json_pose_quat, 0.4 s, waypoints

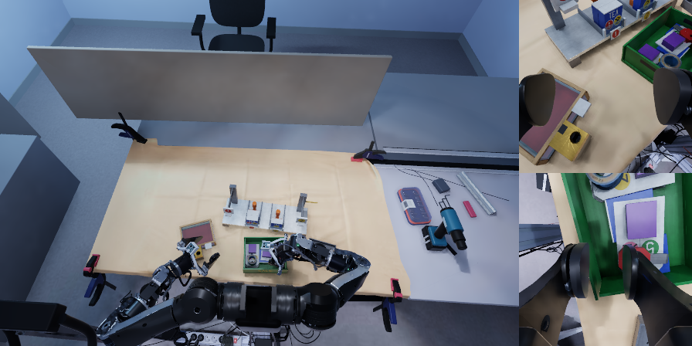R 222 -45 93, 2 42 -91, 98 -17 -5, 28. L 233 206 163, 70 -63 -34, -66 -75 -1, 89. Camera -143 1 1255, 55 2 -83, 5 -100 1
{"right": {"position": [0.222, -0.045, 0.093], "rotation": [0.157, -0.750, -0.625, -0.146], "gripper": 0.028}, "left": {"position": [0.233, 0.206, 0.163], "rotation": [0.203, 0.763, -0.292, 0.540], "gripper": 0.089}}

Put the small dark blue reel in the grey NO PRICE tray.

{"right": {"position": [0.229, 0.022, 0.098], "rotation": [0.196, -0.664, -0.698, -0.183], "gripper": 0.030}}
